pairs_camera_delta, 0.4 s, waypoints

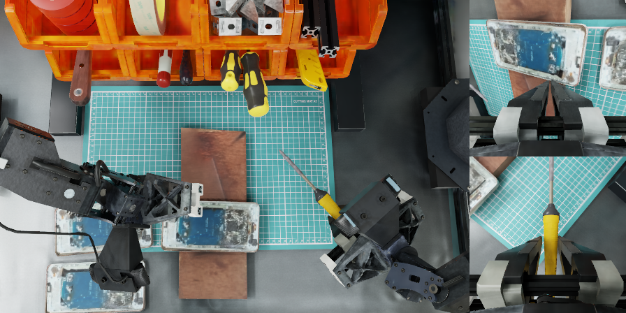R 168 93 613, -34 -28 90, 76 -65 9, 19. L -89 78 622, 40 21 89, -92 7 40, 0. Camera 689, 3 -18 -98

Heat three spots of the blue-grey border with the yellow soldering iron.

R: position x=-34 y=+34 z=-46 rotation rx=-10.0 ry=+5.9 rz=-14.3 grip=-19 | L: position x=+2 y=-1 z=+2 rotation rx=-0.1 ry=+0.0 rz=-0.1
